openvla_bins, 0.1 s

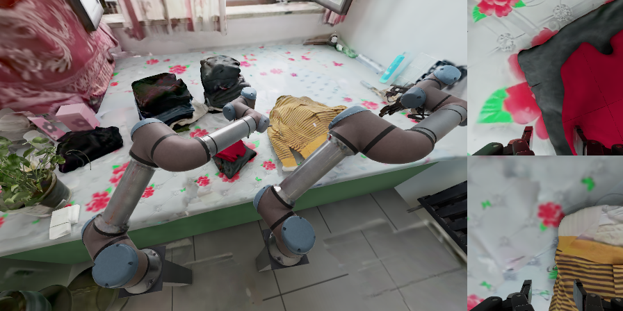R 861 -235 962, 7 27 96, -98 22 1, 51. L 63 -116 1066, -4 61 79, -95 21 -21, 50. Camera 844, 0 -61 -79

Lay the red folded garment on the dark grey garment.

128 128 128 128 128 128 148 128 128 128 128 128 128 148
